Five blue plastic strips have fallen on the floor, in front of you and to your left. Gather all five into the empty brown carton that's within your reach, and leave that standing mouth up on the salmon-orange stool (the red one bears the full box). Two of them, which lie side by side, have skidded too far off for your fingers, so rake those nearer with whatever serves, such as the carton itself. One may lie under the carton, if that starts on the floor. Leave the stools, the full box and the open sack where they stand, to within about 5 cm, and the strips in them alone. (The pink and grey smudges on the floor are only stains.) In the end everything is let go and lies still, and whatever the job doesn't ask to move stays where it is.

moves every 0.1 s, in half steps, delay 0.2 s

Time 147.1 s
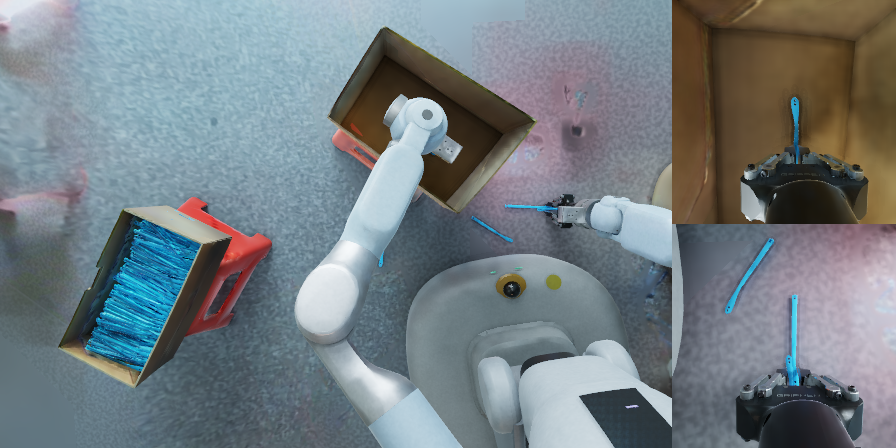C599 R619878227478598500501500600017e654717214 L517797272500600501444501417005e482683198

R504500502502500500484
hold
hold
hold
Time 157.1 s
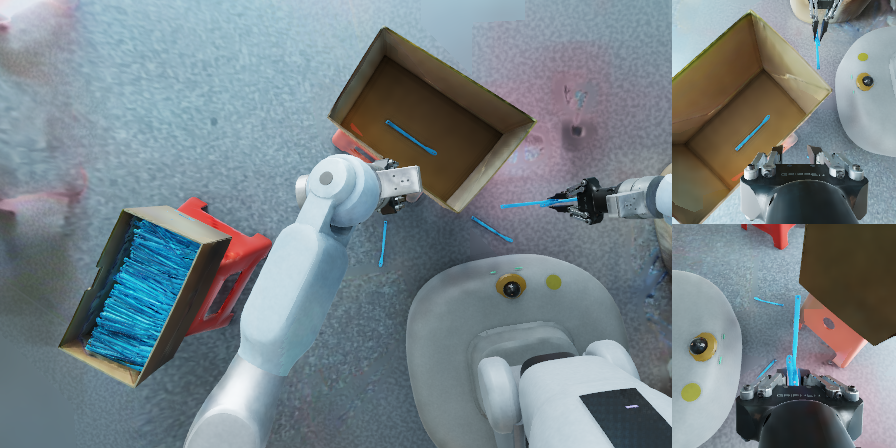C599 R591784236453588491483501599016e696663224 L512740245530595499515494401035e454646166

R492480503 L490504483496494498500
R492482503502500502490e507500493 L493506485496496498500
R491476505e509498493 L490510481496494498500e497492488
R488472503500500504490 L488512477496492498500e496492484
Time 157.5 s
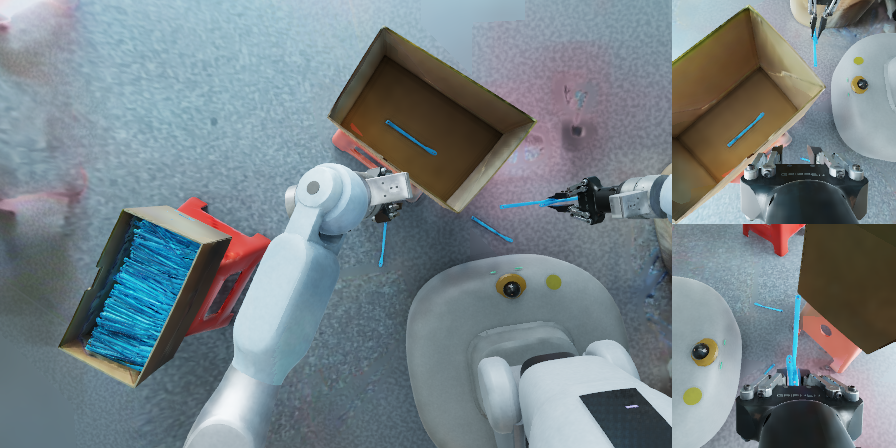C599 R590779237452587492482500598016e697661223 L510740242533595498519492402035e452646162

R488470503 L486510479496494498500
R489470507502500504490 L488510481496494498500
R487470507 L488512479494492497500
R489472505502500502490 L490512477494492497500
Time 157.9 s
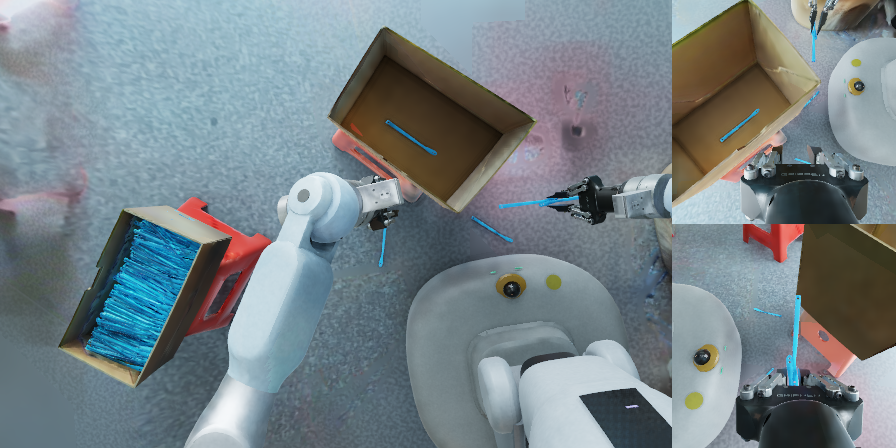C599 R588774237451587492482499598016e698660222 L508742238534594497523489403035e451645159

R487470505 L488512477496494498500
R492480503502500502490 L491508485
R489480505 L493512485496496498500
R489476507502498502490 L495514486496494498500
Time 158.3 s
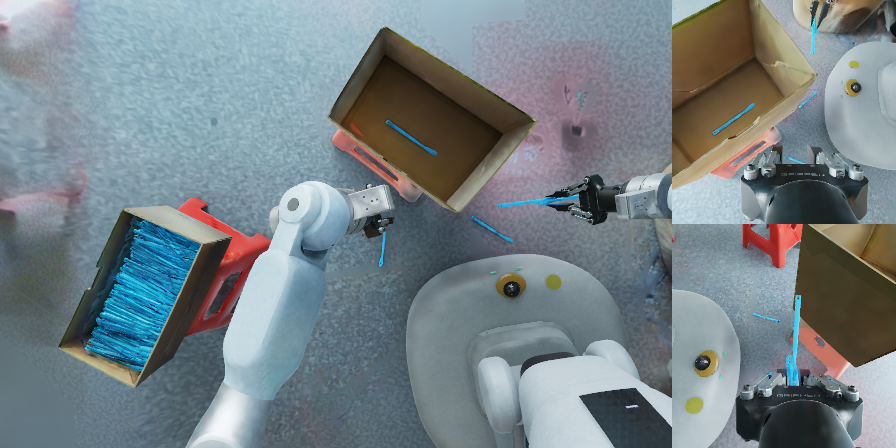C599 R585768238449586492482498598016e699658222 L505744234536593496527486405035e451646156

R485470509 L490518481496492500500
R485472509504500502490 L490518481496492500500
R485472507 L494518481496494498500
R485472507 L492520481496494498500e499496492
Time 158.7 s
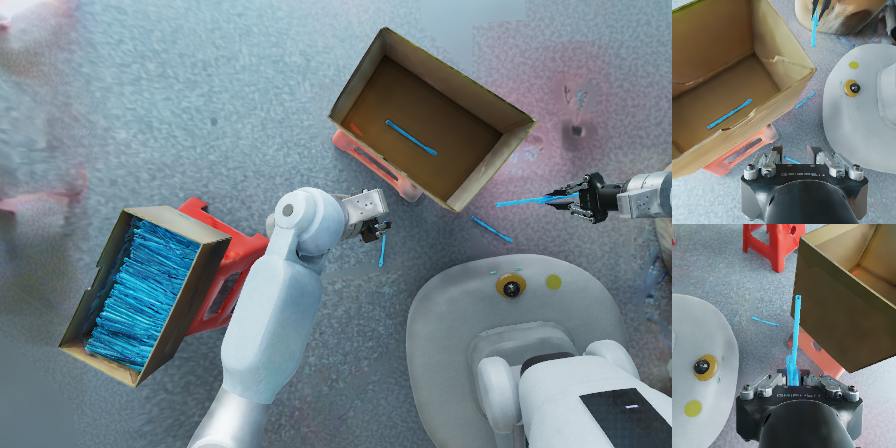C599 R583763239449585493481496598016e699657222 L504747231537593496531483406035e450647153

R485472509502498502490 L492520481496492498500e499496492
R485472507 L490516481496492500500
R490480503e493480507 L493510487
R487482505504500500490e491478509 L497514490496496500500
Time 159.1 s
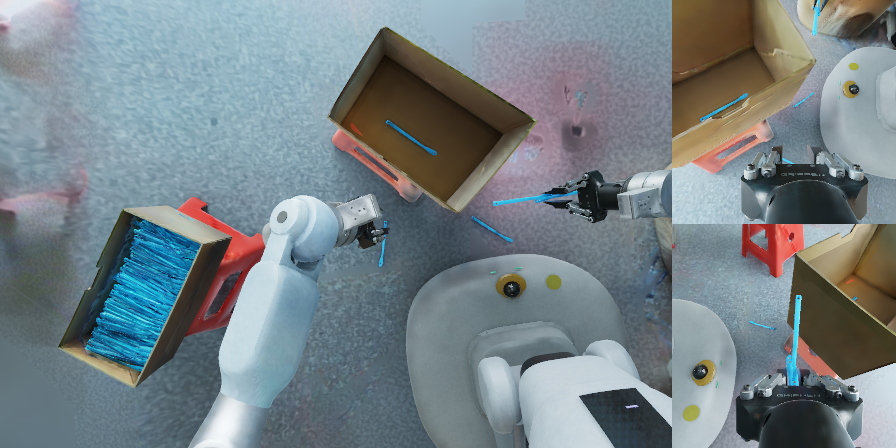C599 R581758240448585494481495598016e698655222 L503751228539592496535481408035e450647152

R485480509 L497520488496494498500
R481476508502498502490 L493524485496494500500
R481474508504498502490 L491524487498494500500
R483474510 L493522487498492500500
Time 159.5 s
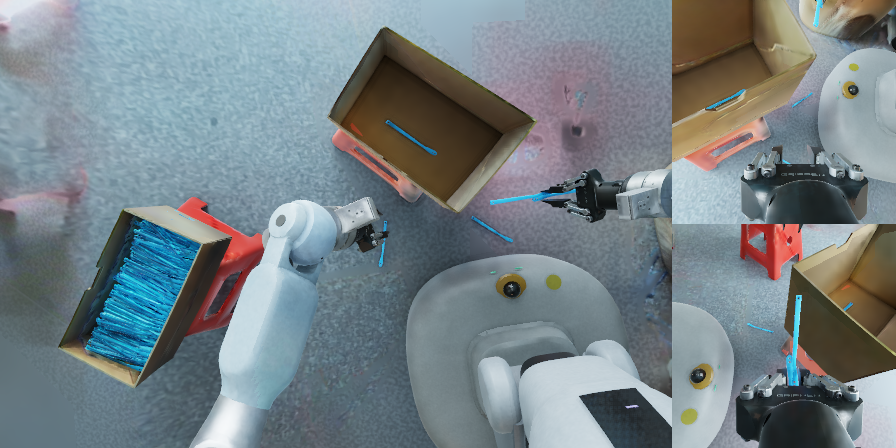C599 R578754241447585495480494598016e697652224 L503754225540592495537479410035e450648150

R481474508 L493524485496492500500
R481474510504498500490e485476513 L495524486496494500500
R483476510e485472513 L493524485496494500500
R489484507 L493516489
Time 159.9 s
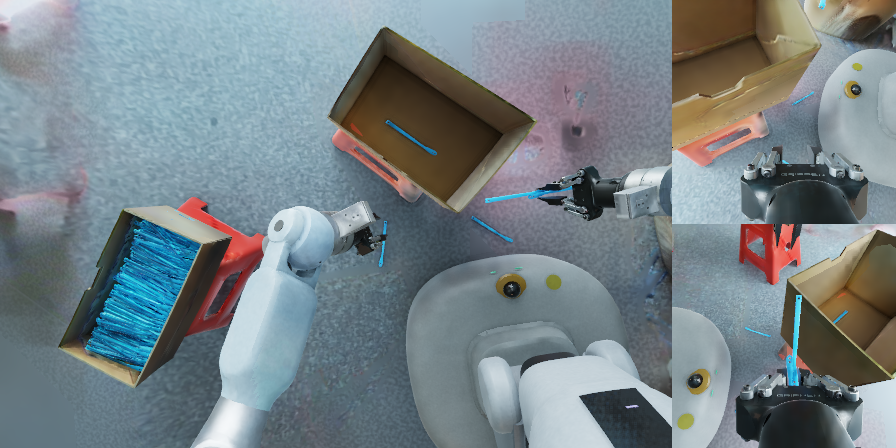C599 R575750243447585496480492598016e695650225 L502758223540591495541478412035e449649149

R487486509 L495516491498494500500
R483484510504500500490 L497520494498494500500
R478480516 L495526487496494500500
R479480512504498500490e476470516 L495526489498494500500
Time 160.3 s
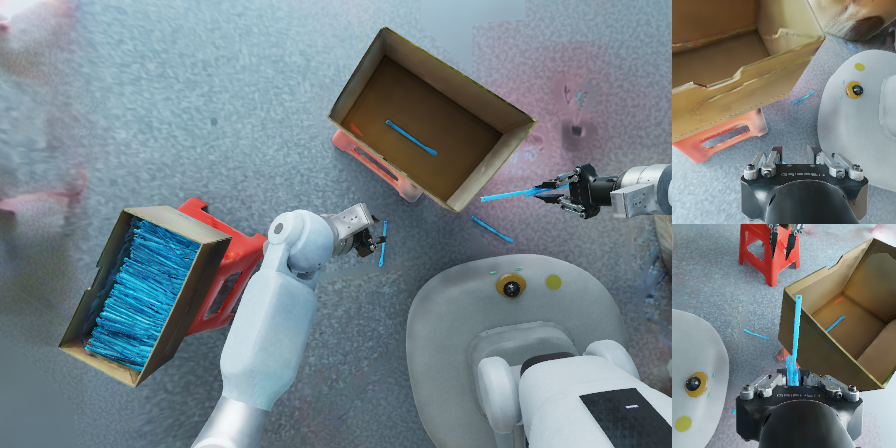C599 R573747244447585497479491597016e693647227 L502761222541591496543476413035e449650149

R479478514e472464518 L495526489498494500500
R480480516504500498490 L495524487496494500500e500496504
R480480518504500498490 L495526487496494500500e502496504
R478480516504498500490 L493524491498494502500
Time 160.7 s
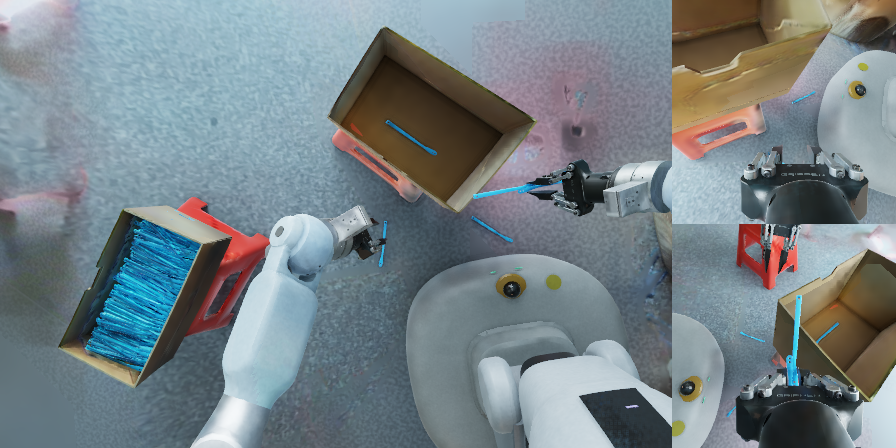C599 R568742246448585498478489597016e689643230 L502766220542591496547474416035e449651149

R487486511 L495514493
R487490511502500498490e477466510 L497516492498496500500
R481488512e467460513 L499520492498494500500
R478484520506500499490 L497526490498494502500
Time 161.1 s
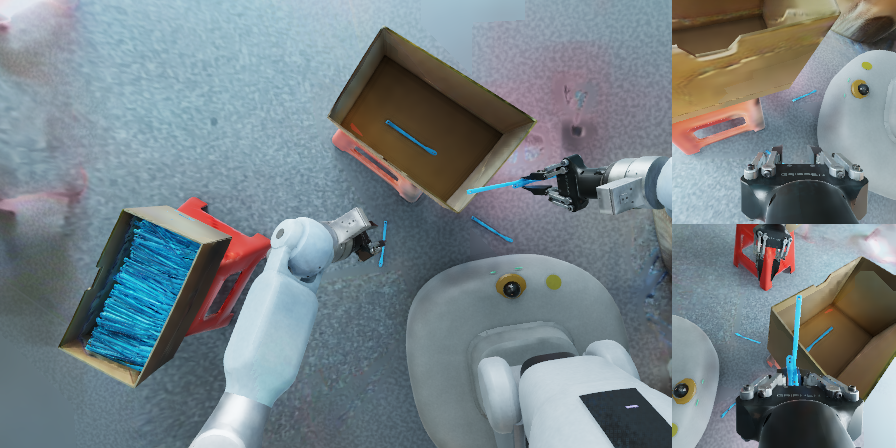C599 R565740247448585499478488597016e685640232 L502770219542591496550474417035e449651150

R478486520 L497526490498494502500
R476484518504500498490 L497526490
R476484520e467466511 L497526490498496500500
R476484518504498500490e465460509 L497524492498494502500
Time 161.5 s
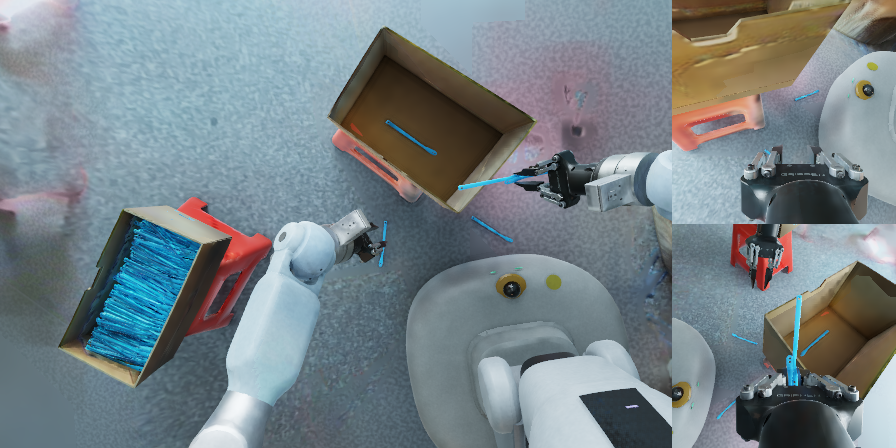C599 R561737250449586501477486596016e680635234 L502774217541591497552474419035e449652150

R480486520506498499490 L497524490496494502500
R485490515 L499518492
R483492514 L497520494498496500500
R478492518504502498490e465470507 L497522494498494502500
